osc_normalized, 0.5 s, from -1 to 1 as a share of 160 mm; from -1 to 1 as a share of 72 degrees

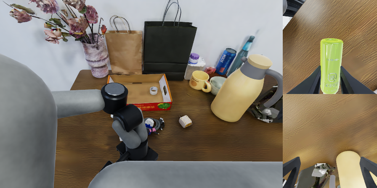R 250 -341 264, 0 0 -100, 50 87 0, 89. L 195 67 92, -23 0 -97, 67 72 -16, 27. Base. Camera 62 58 554, 70 0 -71, 0 -100 1

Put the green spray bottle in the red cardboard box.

[0.000, 0.000, 0.000, 0.000, 0.000, 0.000, -0.98, 0.527, 0.090, 0.147, 0.029, 0.022, 0.416, 1.00, 0.000, 0.000, 0.000]
